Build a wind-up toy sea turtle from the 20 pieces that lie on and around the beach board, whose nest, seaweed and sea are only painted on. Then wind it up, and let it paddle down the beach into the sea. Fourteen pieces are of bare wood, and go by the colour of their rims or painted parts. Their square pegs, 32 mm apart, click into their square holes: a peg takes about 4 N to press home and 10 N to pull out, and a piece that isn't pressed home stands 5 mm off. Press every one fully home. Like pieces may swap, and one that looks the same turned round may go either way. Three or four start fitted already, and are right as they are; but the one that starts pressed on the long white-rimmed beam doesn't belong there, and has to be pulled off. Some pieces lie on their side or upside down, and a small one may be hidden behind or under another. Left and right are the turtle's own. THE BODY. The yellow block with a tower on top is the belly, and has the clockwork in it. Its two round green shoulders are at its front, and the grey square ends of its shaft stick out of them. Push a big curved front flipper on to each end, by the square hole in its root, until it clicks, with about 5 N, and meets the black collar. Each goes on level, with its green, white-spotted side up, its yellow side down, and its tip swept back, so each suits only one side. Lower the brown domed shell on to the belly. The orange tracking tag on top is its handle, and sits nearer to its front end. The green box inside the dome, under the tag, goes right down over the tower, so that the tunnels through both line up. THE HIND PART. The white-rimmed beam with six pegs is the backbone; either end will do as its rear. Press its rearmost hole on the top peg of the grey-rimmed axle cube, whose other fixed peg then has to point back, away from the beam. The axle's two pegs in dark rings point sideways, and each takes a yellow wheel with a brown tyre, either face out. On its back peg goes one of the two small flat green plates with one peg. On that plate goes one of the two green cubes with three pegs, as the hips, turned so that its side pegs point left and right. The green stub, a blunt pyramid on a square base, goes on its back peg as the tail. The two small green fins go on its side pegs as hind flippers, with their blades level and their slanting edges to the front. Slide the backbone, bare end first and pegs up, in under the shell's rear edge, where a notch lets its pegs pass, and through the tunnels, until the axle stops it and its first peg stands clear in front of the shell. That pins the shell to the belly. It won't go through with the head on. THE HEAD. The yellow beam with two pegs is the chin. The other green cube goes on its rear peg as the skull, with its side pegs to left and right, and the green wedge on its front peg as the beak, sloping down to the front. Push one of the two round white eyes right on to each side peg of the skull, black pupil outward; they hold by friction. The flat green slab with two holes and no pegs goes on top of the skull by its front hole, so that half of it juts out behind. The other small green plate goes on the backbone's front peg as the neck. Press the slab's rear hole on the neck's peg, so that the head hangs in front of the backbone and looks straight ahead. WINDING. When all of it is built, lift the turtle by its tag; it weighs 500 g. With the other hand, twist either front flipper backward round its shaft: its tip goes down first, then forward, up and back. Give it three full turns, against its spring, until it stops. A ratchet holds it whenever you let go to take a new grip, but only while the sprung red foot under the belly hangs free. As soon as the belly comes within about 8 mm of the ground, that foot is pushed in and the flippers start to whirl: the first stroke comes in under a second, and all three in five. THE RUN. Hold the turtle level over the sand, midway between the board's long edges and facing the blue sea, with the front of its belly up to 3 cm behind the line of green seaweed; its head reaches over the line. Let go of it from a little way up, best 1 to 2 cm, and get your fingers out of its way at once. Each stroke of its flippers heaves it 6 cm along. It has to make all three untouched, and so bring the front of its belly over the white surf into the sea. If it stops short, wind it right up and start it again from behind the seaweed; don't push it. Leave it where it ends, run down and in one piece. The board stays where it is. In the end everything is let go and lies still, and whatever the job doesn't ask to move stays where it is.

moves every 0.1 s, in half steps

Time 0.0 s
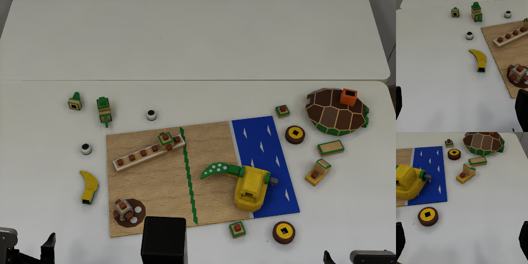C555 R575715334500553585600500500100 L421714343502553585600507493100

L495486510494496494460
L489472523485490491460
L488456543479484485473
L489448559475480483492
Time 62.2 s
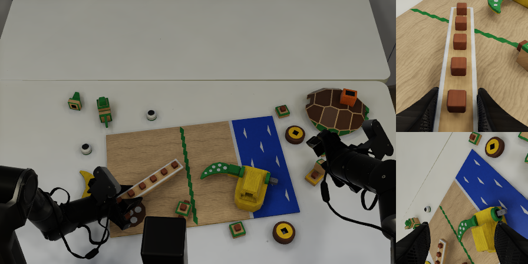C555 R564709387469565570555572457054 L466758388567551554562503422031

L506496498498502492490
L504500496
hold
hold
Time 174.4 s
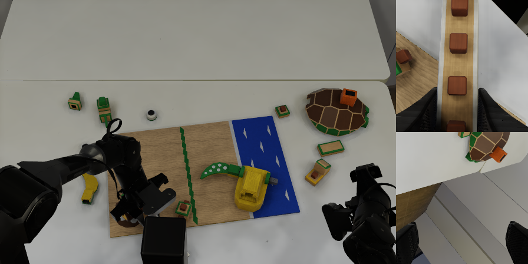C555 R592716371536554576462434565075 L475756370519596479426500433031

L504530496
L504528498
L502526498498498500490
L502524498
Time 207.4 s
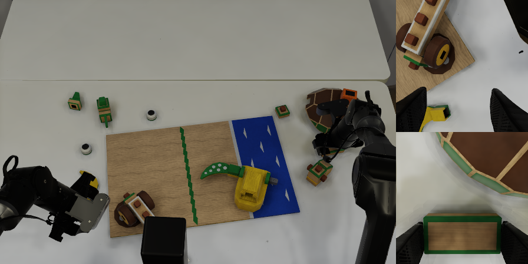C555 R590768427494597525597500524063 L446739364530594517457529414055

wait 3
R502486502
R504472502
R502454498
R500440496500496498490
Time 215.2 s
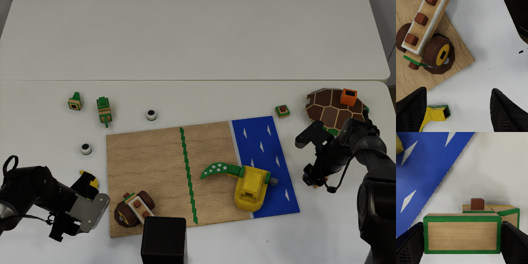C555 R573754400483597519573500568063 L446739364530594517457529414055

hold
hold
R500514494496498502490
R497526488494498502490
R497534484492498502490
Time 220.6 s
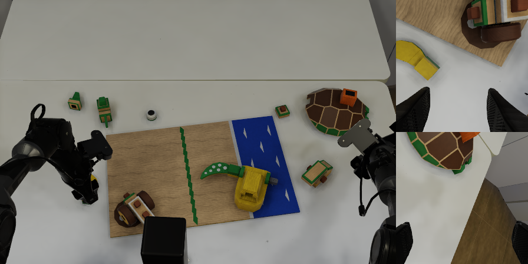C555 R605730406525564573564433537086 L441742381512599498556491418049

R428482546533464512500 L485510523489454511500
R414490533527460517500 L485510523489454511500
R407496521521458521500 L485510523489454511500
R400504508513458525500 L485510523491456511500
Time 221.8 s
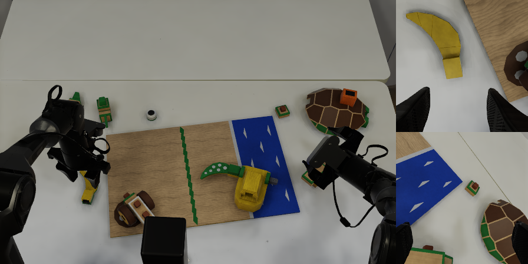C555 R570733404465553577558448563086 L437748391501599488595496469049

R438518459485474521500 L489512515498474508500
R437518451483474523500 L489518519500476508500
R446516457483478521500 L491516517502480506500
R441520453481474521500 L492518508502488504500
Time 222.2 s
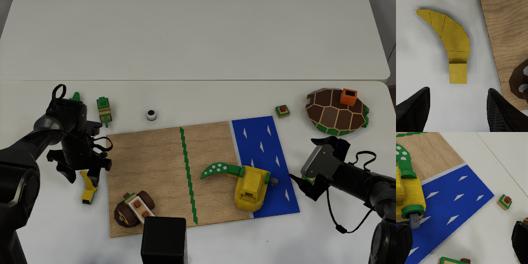C555 R561735397450555567554460574086 L436751392498599486598499482049

R435524452477472521500 L492520500500494504500
R448520461481476519500 L494516498
R445526475481474519500 L494512496
R439532487479472521500 L494506498
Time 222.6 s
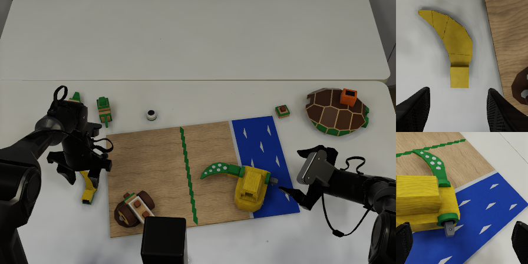C555 R554740392437556554548473584086 L435753392498599486599500483049

R431538492477468523500 L496504498
R436536494477470523500 L496504500
R446530493481476519500 L496504500
R456522492485480517500 L496502500
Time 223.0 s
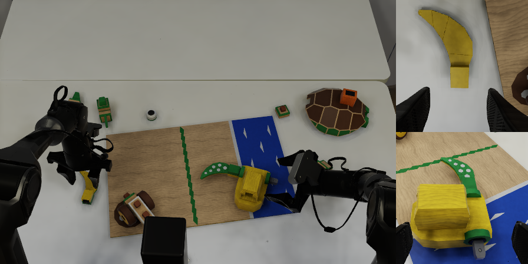C555 R545747391425554537538489592086 L435753392498599486599500484049

R462518492489484515500 L498500500
R466514494491486513500 L498498500502500500500
R468510494491488511500
R472506496493490510500 L498496502
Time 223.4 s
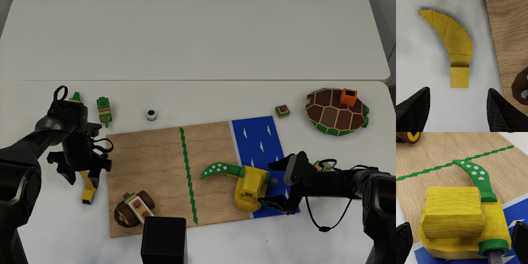C555 R541750390420552530533496594086 L435753392498599486599500484049

R478502497494492508500 L498496502
R480502499496492508500 L498496502
R478502499498494506500 L498496502
R478502499498494506500 L498496502
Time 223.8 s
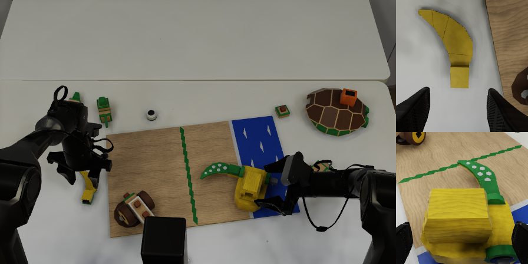C555 R539752390418551527531500595086 L435753392498599486599500484049

R482498501500496506500 L498498502
R488494503500496506500
R490492503
R490492503
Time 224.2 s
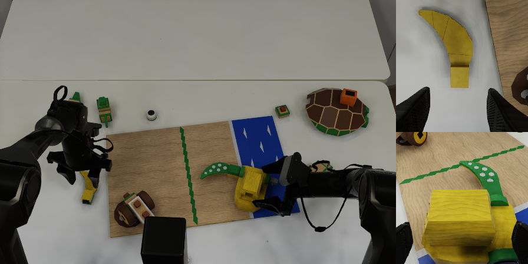C555 R538752390418551526530500595086 L435753393498599486599500484049

R492494500500498502500
R494494498
R494494498
R494494498
R494494498
R494494498
R494494498
R496496498
R496496498
R496496498
R496496498
R496496498
R498496500
R498496500
hold
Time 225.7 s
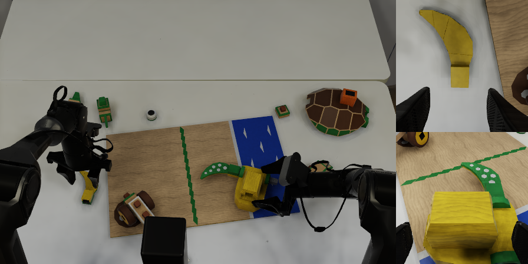C555 R538752389417550525529501596086 L435753392498599486599500484049

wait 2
R482508509 L498526498
R471518514502500500500 L496548494
R465524518 L496558494
R479522517 L498546496
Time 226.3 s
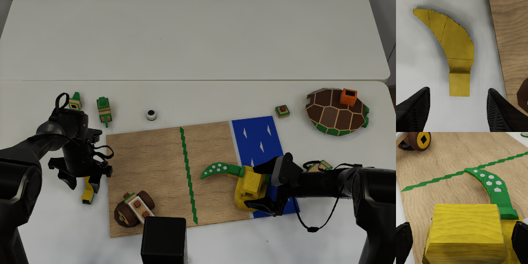C555 R533754390416549524528501596086 L435758392498599487599500484049

R489518517 L498540496
R493516512 L498538496
R495516512 L498538496
R497516510 L498534496
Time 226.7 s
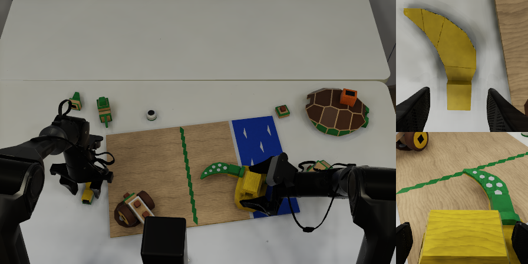C555 R531755391416549524528501596086 L435763391498599487599500484049

R499512510 L500524498
R500510508 L500522496
R502510508 L498522496
R504510508 L498524496
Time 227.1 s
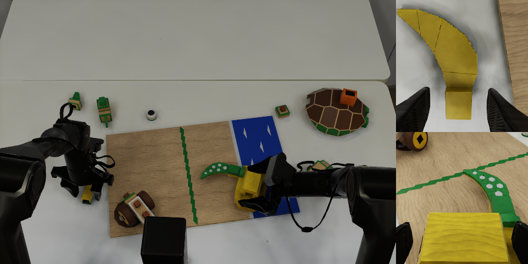C555 R530755391416549525529501596086 L435766391498599488599500484049

R504510508 L500520496
R504510508 L500514496
R504508504 L502506498
R504506500 L502500500
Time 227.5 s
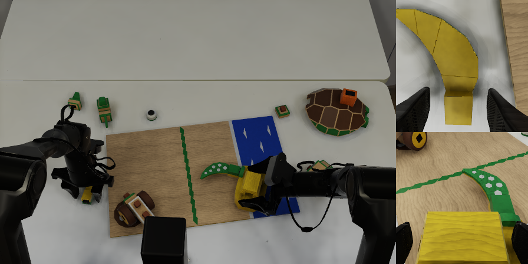C555 R530756392417549525529500596086 L435767391498599488599500484049

R502504500500500498460 L502500500498500500460
R502504498500500498460 L502502502500500500460
R502504498500500498460 L500502502500500500467
R502504498500500498460 L500502502500500500479
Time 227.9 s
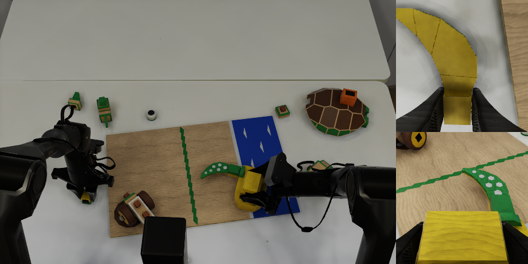C555 R530756392417550525529500596060 L435767391498599488599500484022

R502504498500500498460 L500502500498500500479
R502504498500500498460 L502502500498500500479
R502504498 L502500500
L500500502
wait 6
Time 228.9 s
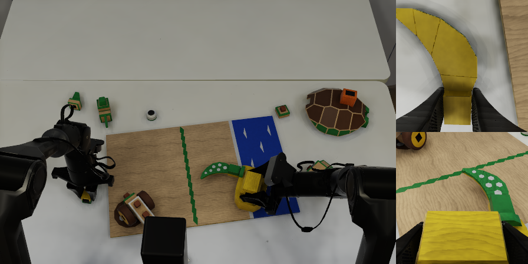C555 R530756392417550525529500596060 L435767391498599488599500484022

hold
hold
hold
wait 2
R500488500 L502488500
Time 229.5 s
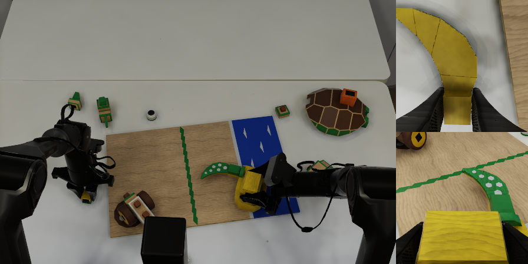C555 R530756392417550525529500596060 L435767391498599487599500484022

R498474502500500502490 L502476502
R500458508502502500490 L506460500502502498490
R497444514502504500490 L512446499504506496490
R490434541504512500490 L522448501510512491490
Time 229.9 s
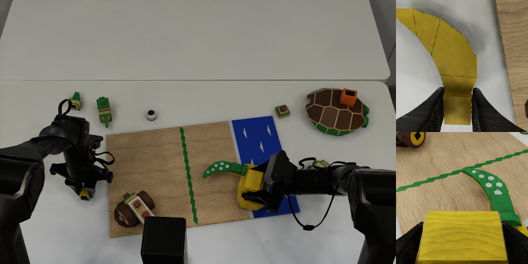C555 R531753392420554526530498595060 L435762391498599487598500482022

R486430565506518500490 L532456502513516489490
R484436569506520500490 L536468502513516487490
R480434575508524502490 L538474500515518487490
R476432579510526503490 L542478500517522487490
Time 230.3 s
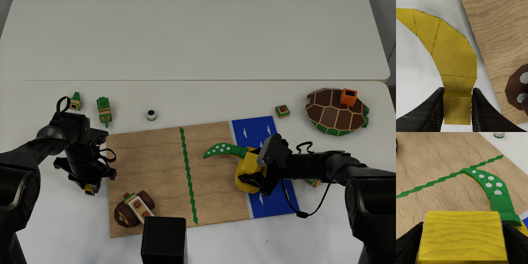C555 R530747402426557536540494591060 L440756391503600493596496473022

R473426586512528503490 L544480500519524485490
R480436565508520506490 L534486502515516489490
R477428561509522510490 L534484502515516489490
R474420564511524511490 L538482500517518487490
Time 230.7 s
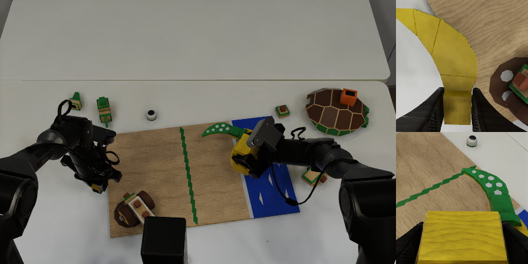C555 R527742412433558547551490586060 L445754392508600500592493463022

R472408574513528513490 L542478500519522487490
R475420555511520513490 L534482500515516489490
R479416553511522515490 L536480500517518489490
R479410557511526519490 L540476500521520487490
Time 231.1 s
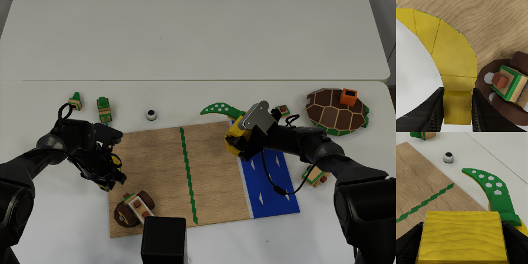C555 R525735420439555557561487578060 L450751391514599507587491452022

R483408561513528519490 L540474500521522487490
R498416568511534521490 L548468497525526487490
R512428573509538522490 L552462497529528484490
R528434577507542524490 L556458495533532484490
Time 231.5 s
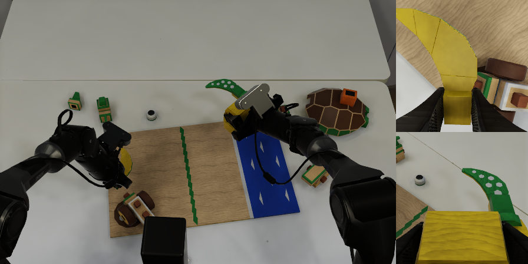C555 R526727430448549570576488564060 L457746391522596516578492438022

R538440576505544526490 L556454493535532484490
R544446570504546528490 L556452493537532484490
R548448565504546528490 L554452491539530486490
R549452557502544528490 L549450489539530486490
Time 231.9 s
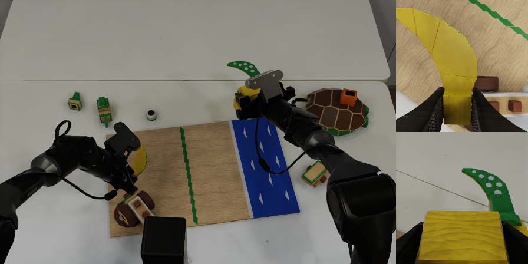C555 R534724440465545582591497541060 L465739389534590529565500424022

R547456553500542528490 L545448487539528486490
R547462545496542528490 L543446488541528488490
R546466541496540528490 L541444486541526488490
R544472534492540531490 L537442484543526490490
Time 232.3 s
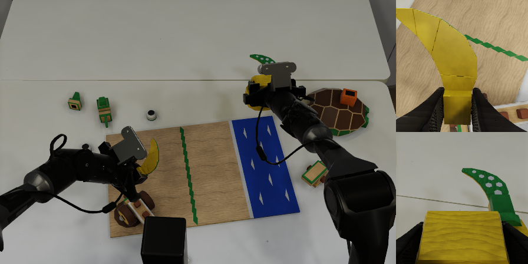C555 R543724446481548585598507518060 L472731387545580540551513415022

R540476530492538533490 L533442482543524490490
R533482524488538533490 L527442482546522491490
R529486520488534533490 L523442481546520491490
R521490513486532533490 L519440479546518491490
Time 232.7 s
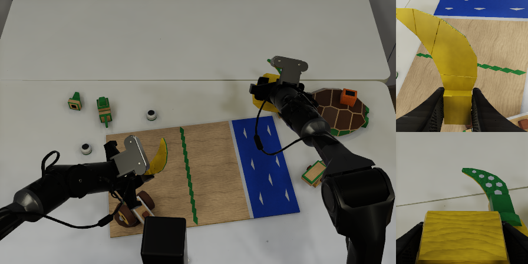C555 R549727447493557582597521493060 L476723383554567550539533414022

R515492509486530533490 L515440479546516493490
R507482512493520524490 L507458488532510494490
R499480510495516524490 L505462488530506494490
R495480510497514524490 L503466488528506494490
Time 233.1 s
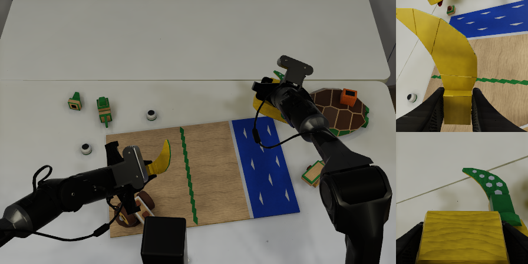C555 R550731446496566575593530478060 L478716380560557556532547418022

R495478510497514524490 L503464486528506494490
R495474514501510520490 L500472492522504497490
R493472514501508518490 L504478494520502495490
R493472514503506518490 L508482494518500495490
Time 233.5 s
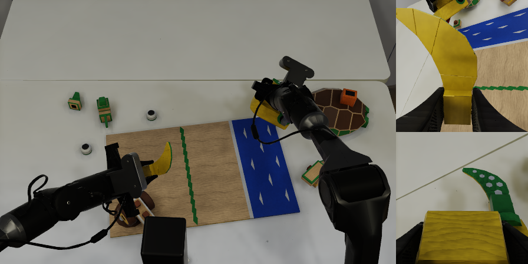C555 R549733444495572569589535470060 L480713378563549560529557423022

R491472515503508518490 L508484494518500495490
R491472515503508518490 L508484494518500495490
R491472515503508518490 L508484494520500495490
R491472517503508516490 L506484494518498495490
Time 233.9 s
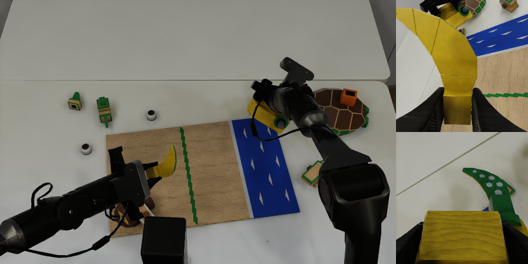C555 R548735443493576565585538465060 L482711376565543563528563428022

R495468518507506512490 L500488498512498495490
R497466522511504509490 L498490500508498498490
R499464522514502507490 L496492502
R499462524514502507490 L496492500
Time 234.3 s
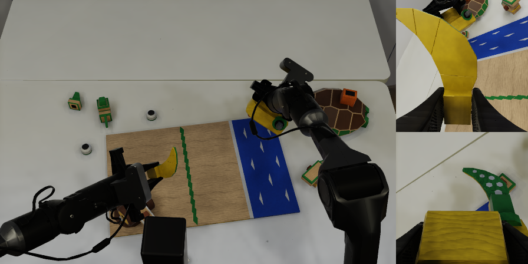C555 R547735442492577563584539463060 L482711376565541564527566429022

R501462524514504505490 L496492500
R499462524514504505490 L496492500502496496490
R499462524514504507490 L496494502
R499462524514502505490 L496494502
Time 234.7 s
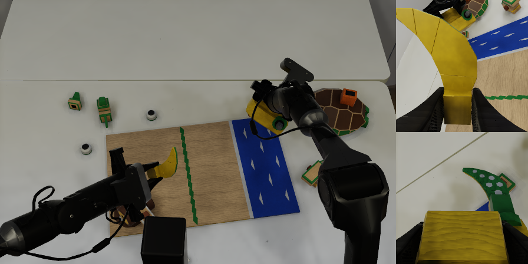C555 R548735442492577563584539463060 L482711376565541564527566430022

R499462524514502505490 L496492500
R499462524514502505490 L496494500
R499462524514502505490 L496494502
R499462524514502505490 L496492502
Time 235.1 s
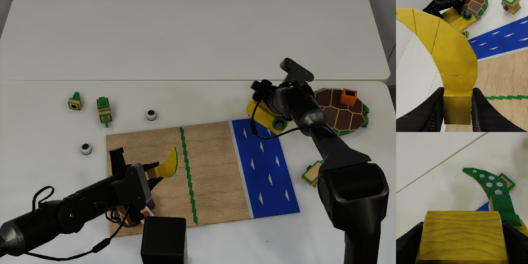C555 R548735442492577563584539463060 L482711376565541564527566430022

R499462524514502505490 L496492502
R499466522512502505490 L496492502
R501476516510502505490 L496492502
R498484508506502504490 L496494502
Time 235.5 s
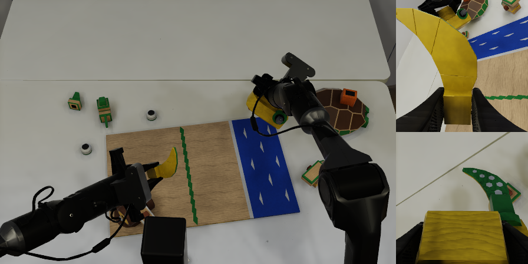C555 R548732445491574567583542464060 L482711376565541564527566430022

R498490504 L496492502
R498492504 L496492502502496496490
R498492504 L496494502
R498492504 L496492502
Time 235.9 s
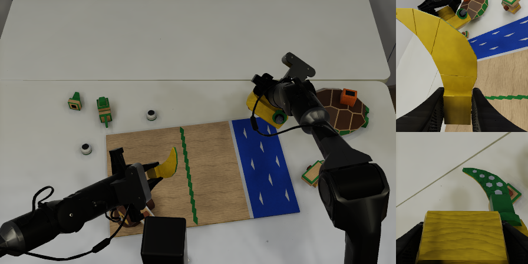C555 R548732445491574567583542464060 L482711376565541564527566430022

R498492504 L496492502
R498490504 L496492502
R498492502 L496492500
R498494502 L496492502
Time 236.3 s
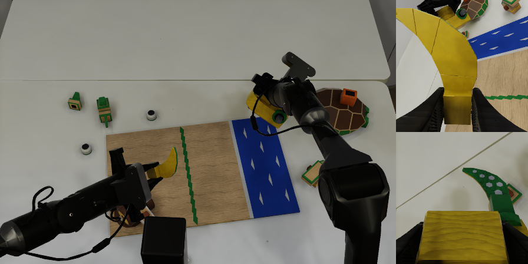C555 R548732445491574567583543464060 L482711376565541564527566429022

R498494502 L496492502
R500494502 L496492502
R500496500 L496492502
R498494500 L496492502
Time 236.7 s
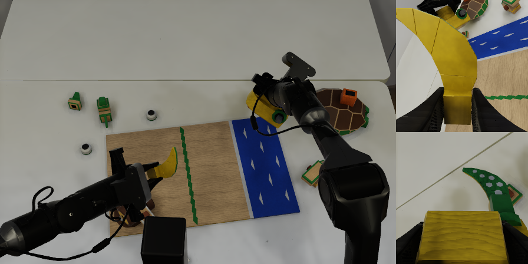C555 R548732445491573567583543464060 L482711376565542564527566429022

R498496502 L496492502
R500496500 L496492502
R500494500 L496492502
R498496500 L496492502
R498496500 L496494500
R500496500
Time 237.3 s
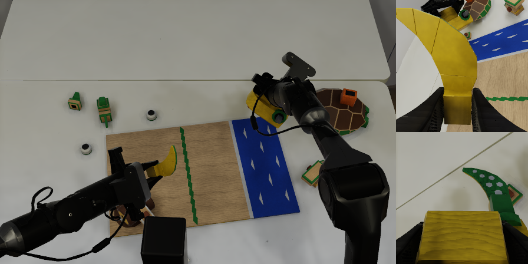C555 R548732445491573567583543464060 L482710376565540565529566430022

R500496500
R500496500
R485504491491502513490 L506510492514498507490
R471512482481506523490 L513520485527496515490
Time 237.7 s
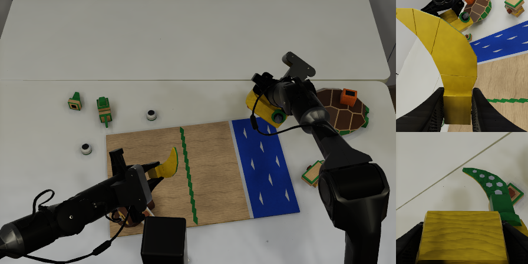C555 R547731445489574566581545462060 L483710375565538566528569433022

R456516472472506532490 L499530486529494522490
R448522467466504536490 L481538491525488525490
R438520461464498536490 L476526499517490517490
R434514460466496538490 L478514505511492509490
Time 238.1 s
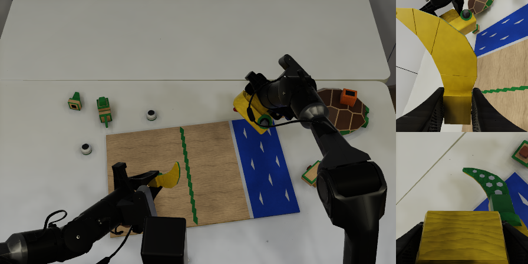C555 R538733441476580555570553452060 L482714373558535573523580444022

R430506458466492540490 L488506505504496504490
R426498458468492540490 L494504502
R423488456470488540490 L496502502
R421482456470486542490 L496502500
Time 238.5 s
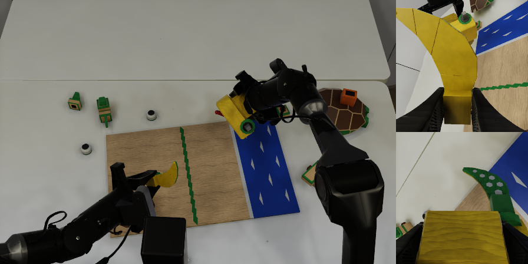C555 R527731435457580541559560446060 L481714374557535574523580445022

R415482453474482538490 L498502500
R413484451478480535490 L500502500
R421490454483480527490 L502502500
R419498450485478525490
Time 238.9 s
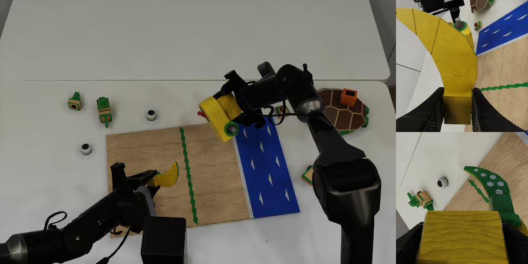C555 R516728430440574530552565444060 L481714374558534574522581446022

R415504445485478525490
R411510441485478525490
R435512452487482517490
R435510450487482517490
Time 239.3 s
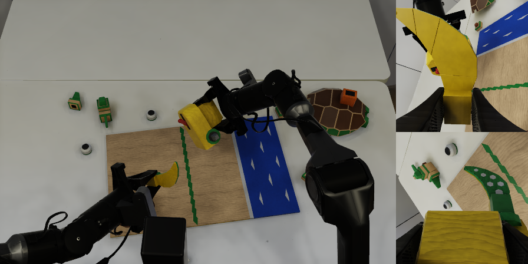C555 R504727424430568522550568447060 L481714374557534575522581446022

R429506444487480521490
R418504438485478525490
R435504450487482519490
R435500446487482521490
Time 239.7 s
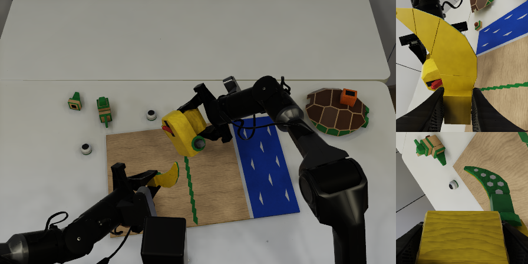C555 R494727419422561515546572448060 L481714374557534575522581446022

R431498440487482523490
R422496434487480527490
R439496445489484521490
R437494443487484523490
